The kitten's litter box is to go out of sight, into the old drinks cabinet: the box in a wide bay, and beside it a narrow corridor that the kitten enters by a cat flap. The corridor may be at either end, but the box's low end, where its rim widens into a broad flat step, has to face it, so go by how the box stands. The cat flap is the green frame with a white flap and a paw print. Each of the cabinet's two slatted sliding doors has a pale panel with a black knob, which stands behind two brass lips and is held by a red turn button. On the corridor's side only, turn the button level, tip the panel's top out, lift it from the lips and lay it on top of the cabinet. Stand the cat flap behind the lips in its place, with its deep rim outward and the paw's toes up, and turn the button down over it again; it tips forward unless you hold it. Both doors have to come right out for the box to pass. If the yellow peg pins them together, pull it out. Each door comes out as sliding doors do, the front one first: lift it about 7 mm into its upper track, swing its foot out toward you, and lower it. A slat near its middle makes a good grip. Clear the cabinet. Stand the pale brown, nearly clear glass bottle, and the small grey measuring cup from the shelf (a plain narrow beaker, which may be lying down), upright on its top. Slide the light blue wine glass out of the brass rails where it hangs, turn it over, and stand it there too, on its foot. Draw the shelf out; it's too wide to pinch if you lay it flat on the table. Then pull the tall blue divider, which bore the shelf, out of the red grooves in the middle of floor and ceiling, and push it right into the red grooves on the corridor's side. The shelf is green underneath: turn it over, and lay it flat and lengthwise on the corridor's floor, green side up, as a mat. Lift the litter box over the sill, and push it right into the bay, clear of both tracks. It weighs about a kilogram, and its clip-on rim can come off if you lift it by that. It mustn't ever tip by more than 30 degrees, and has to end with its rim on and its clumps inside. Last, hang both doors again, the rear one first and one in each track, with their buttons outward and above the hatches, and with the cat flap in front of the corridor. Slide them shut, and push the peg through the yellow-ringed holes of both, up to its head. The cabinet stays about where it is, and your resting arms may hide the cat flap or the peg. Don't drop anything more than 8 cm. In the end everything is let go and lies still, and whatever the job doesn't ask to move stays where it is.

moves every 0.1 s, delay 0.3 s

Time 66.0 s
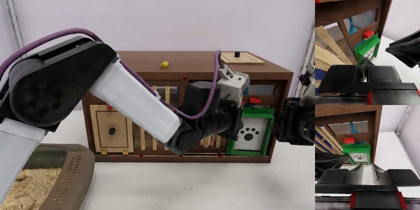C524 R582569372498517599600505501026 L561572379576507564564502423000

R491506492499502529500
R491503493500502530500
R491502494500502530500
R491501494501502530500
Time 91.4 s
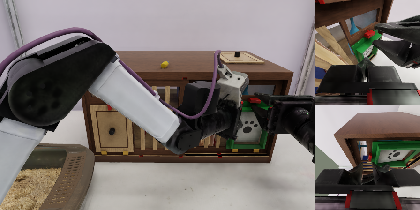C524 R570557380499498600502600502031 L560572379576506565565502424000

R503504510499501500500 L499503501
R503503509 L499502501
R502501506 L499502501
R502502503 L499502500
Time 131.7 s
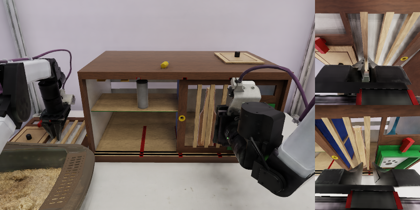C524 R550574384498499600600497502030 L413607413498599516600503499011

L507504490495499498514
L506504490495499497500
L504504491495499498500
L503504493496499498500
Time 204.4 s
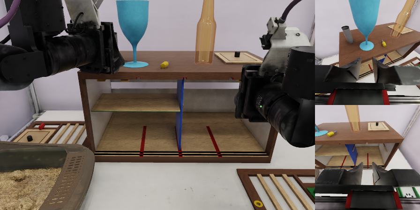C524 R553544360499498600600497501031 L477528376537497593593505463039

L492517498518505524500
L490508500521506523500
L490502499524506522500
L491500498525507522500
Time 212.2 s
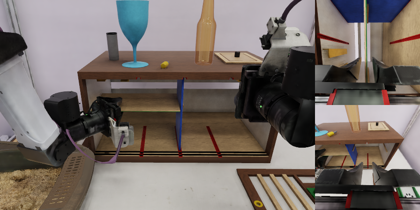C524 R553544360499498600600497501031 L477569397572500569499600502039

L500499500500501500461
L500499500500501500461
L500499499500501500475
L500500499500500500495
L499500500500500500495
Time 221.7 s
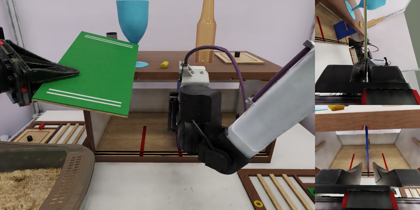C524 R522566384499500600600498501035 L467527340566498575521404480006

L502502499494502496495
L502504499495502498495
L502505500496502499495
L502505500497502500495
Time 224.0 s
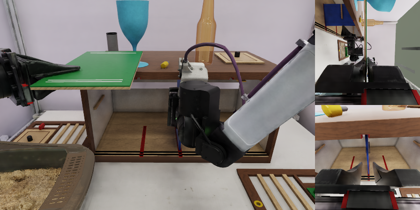C524 R522565389499498600600499501035 L468527340569500572501400499006

R499505512
R499506509
R499506508498499498500
R500507508498500498500
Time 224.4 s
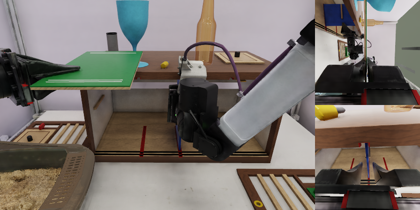C524 R522564394498498600600499502035 L468527340569500572501400498006

R500507508498500498500
R499507506498500497500
R499507503498500497500
R499507501498499497500
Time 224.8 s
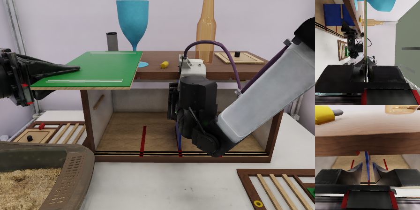C524 R522564397498497600600500502035 L468527340569500572501400498006

R500506500498499498500
R500506500498499498500
R500506500498500498500
R500506499
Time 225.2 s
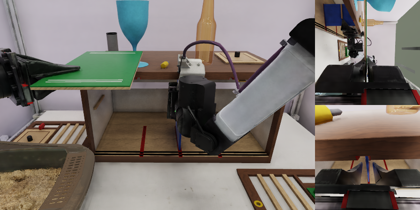C524 R522564398498497600600499502035 L468527340569500572501400498006

R500505499
R500504499
hold
hold
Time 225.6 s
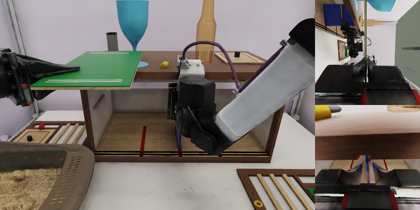C524 R522565398498498600600498502035 L468527340569500572501400498006

hold
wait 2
R500500500500500500465
R500500500500500500465
R500500500500500500477
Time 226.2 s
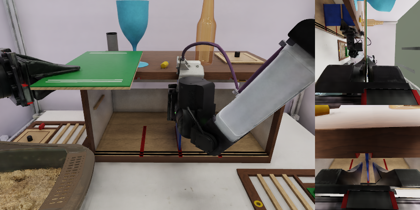C524 R522566398498499600600498502035 L468527340569500572501400498006

R500500500500500500495
R500500500500500500495
R500500500500500500495
R501499493
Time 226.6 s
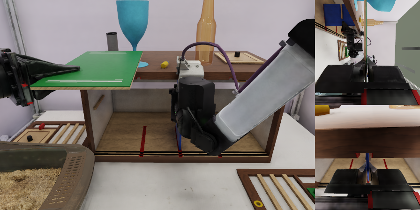C524 R522566398498499600600498502006 L468527340569500572501400498006

R503499485500502501495
R504499478
R505499470
R506499461499503500495
R507499456499503500495
R507500453499503500495
R508500453499504501495
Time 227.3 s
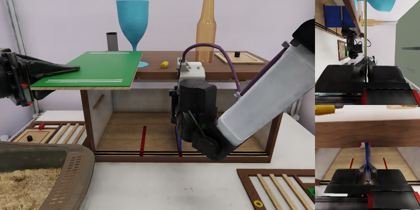C524 R522566394498498600600498502006 L468527340569500572501400498006

R508501453499504501495
R508501454499504501495
R509501454499503500495
R509500453499504500495
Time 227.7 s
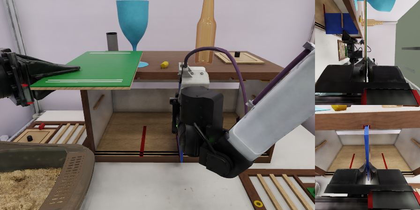C524 R522566381498498600600497501006 L468527340569500572501400498006

R509500453499504500495
R510499454499504500495
R510499455500503500495
R509498455
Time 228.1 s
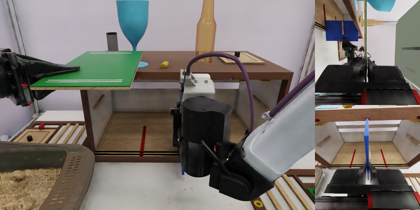C524 R522566368499499600600497501006 L468527340569500572501400498006

R507496460500502501495
R505494465501501501495
R515491476502500502495
R527489486504500503495
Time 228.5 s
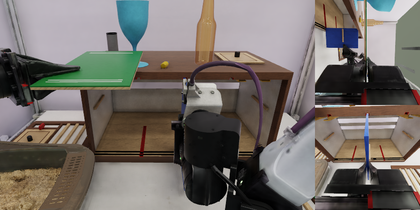C524 R522567355499499600600497501006 L468527340569500572501400498006

R542488493505501504495
R548487495506501505495
R545487496506500505495
R544489500505499505495
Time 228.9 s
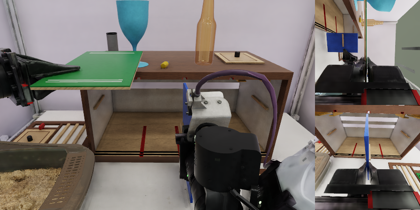C524 R525567347496499600600493504006 L468527340569500572501400498006

R538491503504498504495
R533493504504497503495
R522497503503497501495
R515500504502496499495
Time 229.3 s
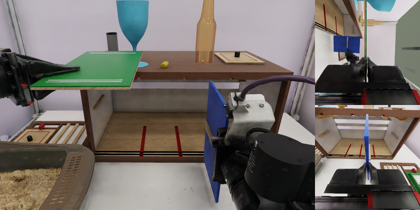C524 R540566346498495600600494502006 L468527340569500572501400498006

R510501505501496499495
R510499506501496501495
R508499505502497502495
R503501505501497501495
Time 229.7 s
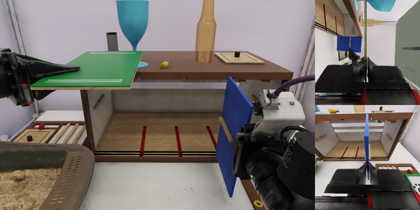C524 R548564347499492600600496501006 L468527340569500572501400498006

R501502506
R500500508501498502495
R501499508501499503495
R499498507502499504495
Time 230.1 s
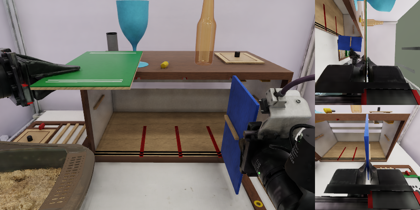C524 R551565349499492600600495501006 L468527340569500572501400498006

R497495504502498506495
R497492503503498507495
R497489501504498508495
R498489501503499508495
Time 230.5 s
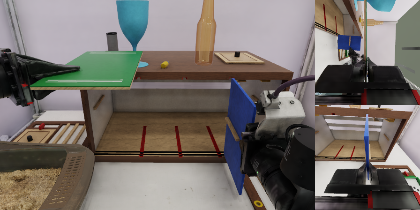C524 R553567351499494600600491500006 L468527340569500572501400498006

R498489501503499508495
R498490501503499507495
R498490501503499506495
R498492500503499505495
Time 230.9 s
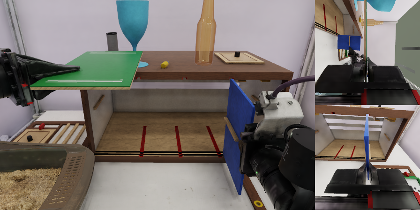C524 R552567352499494600600491501006 L468527340569500572501400498006

R498493500502499504495
R499495500
R500498500
hold
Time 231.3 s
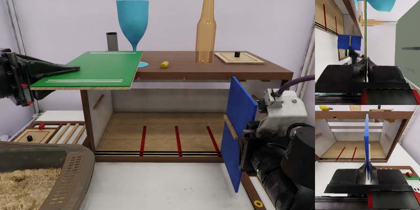C524 R552565352498492600600496501006 L468527340569500572501400498006

hold
hold
hold
hold
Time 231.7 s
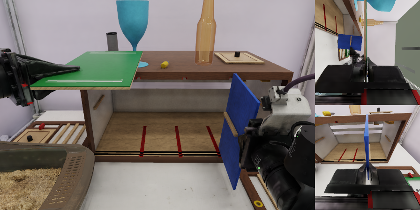C524 R552564352498490600600498502006 L468527340569500572501400498006

hold
R499509500496501498495
R499517500493501497495
R498516500493501498495
R499513501494501499495
R499507501496501500495
R500504500
R500504499
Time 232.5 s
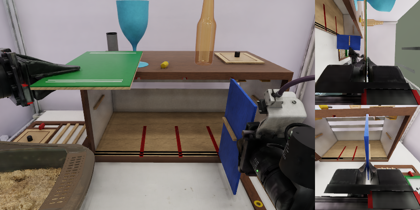C524 R552567352498495600600497502006 L468527340569500572501400498006

R500504499
R502505499498501496495
R505506500498502493495
R506506500498502492495
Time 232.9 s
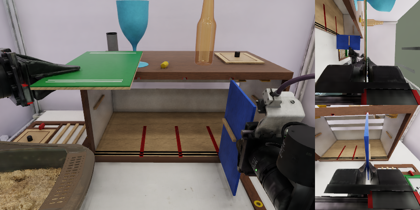C524 R552568352498496600600498502006 L468527340569500572501400498006

R506506499498503491495
R505506499498502492495
R505506499498502492495
R504508501496501493495
R501509502495500493495
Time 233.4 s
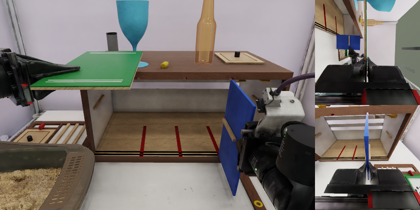C524 R552567352498496600600498501006 L468527340569499572501400498006

R500508503494499494495
R499507503494499496495
R501505504495500498495
R502502505496501499495
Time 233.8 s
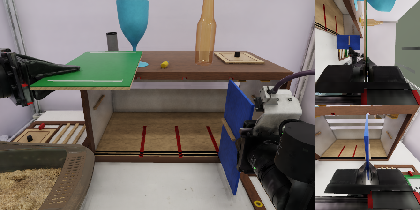C524 R551567353498497600600496502006 L468527340569499572501400498006

R502502505497501499495
R502502504
R504502504498500501495
R506503504498500504495
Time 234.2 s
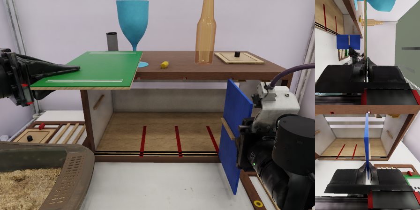C524 R551567353498500600600495502006 L468527340569499572501400498006

R505501505499500503495
R504499506
R502497507
R501495507501502502495
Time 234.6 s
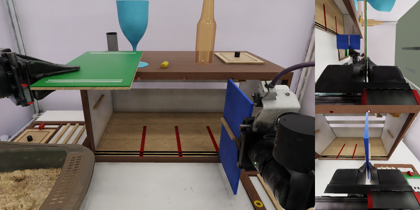C524 R551567353497502600600496503006 L468527340569499572501400498006

R501495507501502502495
R501495507501502502495
R501492507501502503495
R501492507501502503495
R501492507501502503495
R501493507502502503495
R501493507502502503495
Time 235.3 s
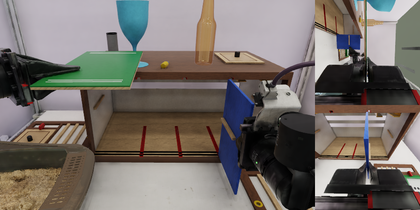C524 R551567354496502600600496504006 L468527340569499572501400498006

R501492507502502503495
R501492507502502504495
R501492507502502503495
R501492507502502503495
R501492507502502504495
R501492507502502504495
R502493505502503504495
R503495503503503504495
R503497500502503504495
R502500498502502503495
R502500498502502503495
R502502499501502502495
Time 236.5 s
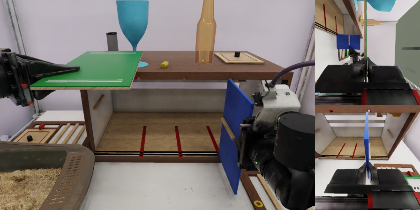C524 R551567354496502600600495504006 L468527340569499572501400498006

R503505501499501501495
R503506502497501500495
R502504504496500500495
R502503506496500500495
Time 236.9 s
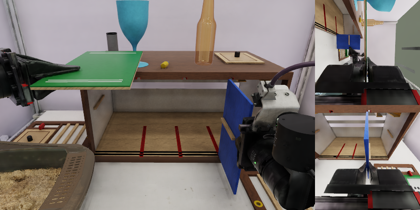C524 R551567354497502600600495503006 L468527340569499572501400498006

R502499508496501501495
R502496511497502501495
R501495511498502502495
R501494510
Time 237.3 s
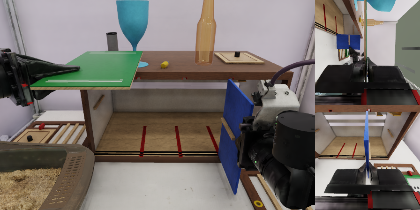C524 R551567354497504600600496504006 L468527340569499572501400498006

R501492508501502503495
R501492508501502503495
R501492508502502503495
R501492507502502503495
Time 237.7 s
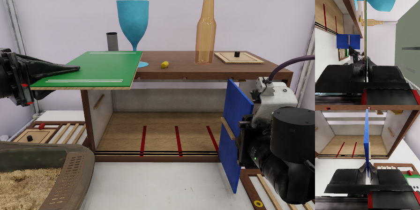C524 R551568354497506600600496503006 L468527340569499572501400498006

R502492507502502503495
R502492508502502503495
R502492507502502503495
R502492507502502503495
R502492507502502503495
R502492507502502503495
R502492508502502503495
R502492505503502503495
R503492503504502504495
R504494501505502504495
R504496499505502504495
R503497499505502504495
R503500497504502503495
R503502496503501502495
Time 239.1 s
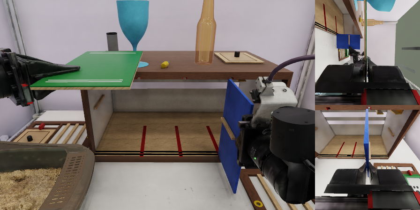C524 R551568355497506600600496503006 L468527340569499572501400498006

R504504494503501502495
R503503495
R503503495
R502502497
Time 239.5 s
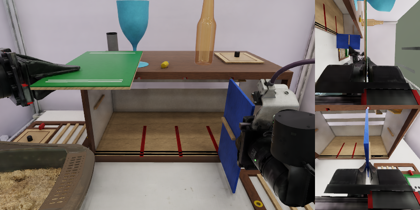C524 R552568354497505600600497503006 L468527340569499572501400498006

R502502497
R502502497
R502502497
R502502497
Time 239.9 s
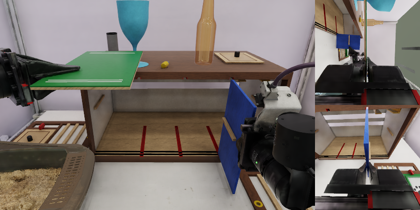C524 R552568354498504600600498502006 L468527340569499572501400498006

R502501498
hold
hold
hold
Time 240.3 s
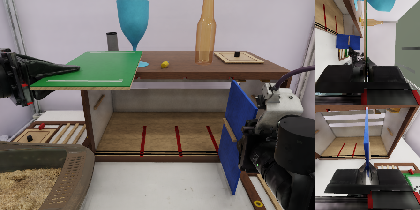C524 R552569353498503600600499502006 L468527340569499572501400498006

R500502501497500498495
R500504502495499497495
R499502504494499498495
R499500505493499498495
R498500506493499498495
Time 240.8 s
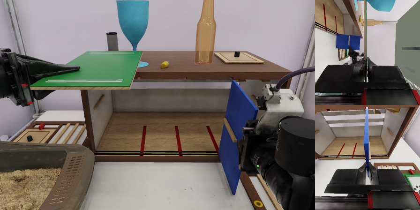C524 R552569353498502600600498502006 L468527340569499572501400498006

R498499507493499499495
R498497508494499500495
R499494509495500501495
R499495507496500501495
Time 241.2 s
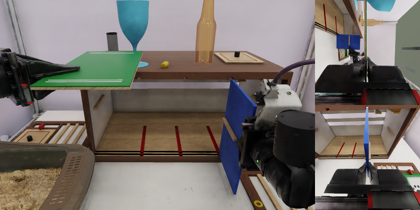C524 R552568354498506600600497503006 L468527340569499572501400498006

R499496505497500501495
R499497503
R499497503
R499497503
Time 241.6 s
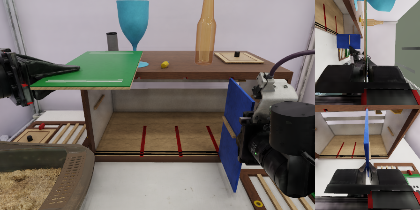C524 R552567356498509600600497502006 L468527340569499572501400498006

R499498502
R499498501
hold
hold
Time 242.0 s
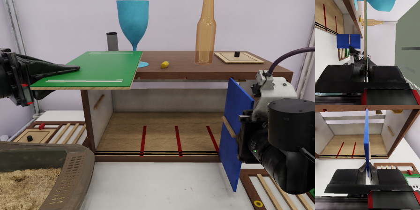C524 R552567356498510599600497502006 L468527340569499572501400498006

hold
hold
R497498506500498500495
R495497512500497500495
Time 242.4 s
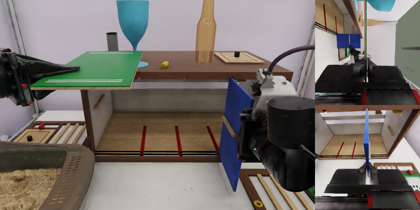C524 R552566356498511599600498502006 L468527340569499572501400498006

R495496517
R495496519
R495495519
R494494520
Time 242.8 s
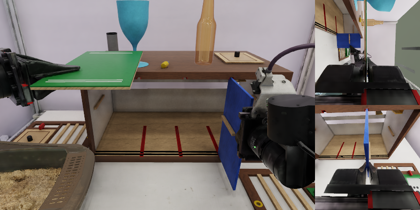C524 R552566358498512599600498503006 L468527340569499572501400498006

R494493523
R493493526502498500495
R494493528502498500495
R494494529503498500495
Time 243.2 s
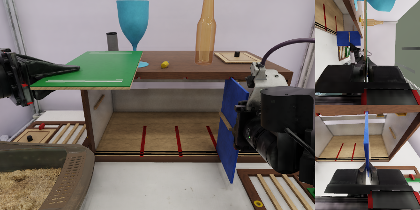C524 R552566364498513599600498502006 L468527340569499572501400498006

R494494528503497500495
R494494528503497500495
R495495528503497500495
R495495529503498500495
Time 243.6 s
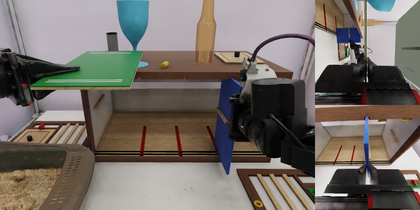C524 R552566372498514599600498502006 L468527340569499572501400498006

R496496529503498500495
R496496529503498499495
R496496528503498500495
R496496526503498500495
